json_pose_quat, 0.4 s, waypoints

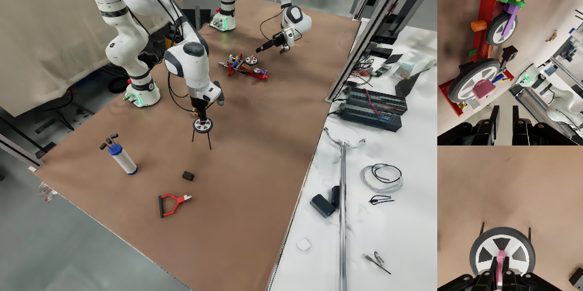R 477 -631 157, 0 0 -100, 69 -72 0, 10. L 462 70 142, -63 -70 -33, 37 -65 66, 20. Camera 855 -1124 852, -29 49 -82, 87 49 -2
{"right": {"position": [0.477, -0.631, 0.157], "rotation": [0.000, -0.928, -0.372, 0.000], "gripper": 0.010}, "left": {"position": [0.462, 0.070, 0.142], "rotation": [0.419, 0.815, 0.022, -0.401], "gripper": 0.020}}

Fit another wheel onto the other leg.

{"right": {"position": [0.476, -0.620, 0.213], "rotation": [0.000, -0.920, -0.391, 0.002], "gripper": 0.000}, "left": {"rotation": [0.419, 0.814, 0.022, -0.401], "gripper": 0.019}}
